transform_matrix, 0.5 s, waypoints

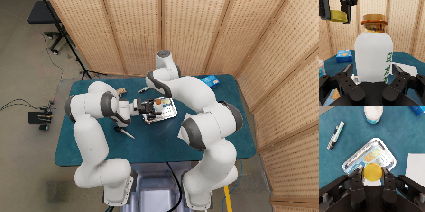R 553 -18 230, 0 0 -100, -35 -94 0, 38. L 473 0 117, 14 -99 -4, -99 -14 2, 85. Camera -87 -29 1203, 46 3 -88, 4 -100 -1
right matrix: 0.936 -0.353 -0.005 0.553 -0.353 -0.936 0.003 -0.018 -0.005 -0.001 -1.000 0.230; gripper: 0.038
left matrix: 0.026 -0.990 0.137 0.473 -0.032 -0.138 -0.990 0.000 0.999 0.022 -0.035 0.117; gripper: 0.085

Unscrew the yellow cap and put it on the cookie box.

right matrix: 0.938 -0.346 -0.009 0.557 -0.346 -0.938 0.002 -0.019 -0.009 0.001 -1.000 0.129; gripper: 0.000
left matrix: -0.018 -0.996 0.083 0.449 -0.171 -0.078 -0.982 0.103 0.985 -0.032 -0.169 0.126
